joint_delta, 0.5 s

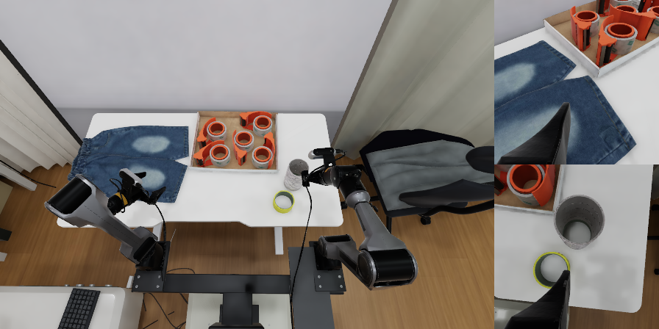R joints 4 61 -36 2 43 -4, 240 -283 230, 42 5 -91, 12 -99 0, 99. L joints 57 99 -19 99 -64 -14, 252 335 153, 71 -50 -49, -58 -81 -1, 99. Camera -163 -19 1061, 48 -1 -88, 0 -100 1

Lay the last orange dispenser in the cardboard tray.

R429385621505492496501 L500500500500500500501
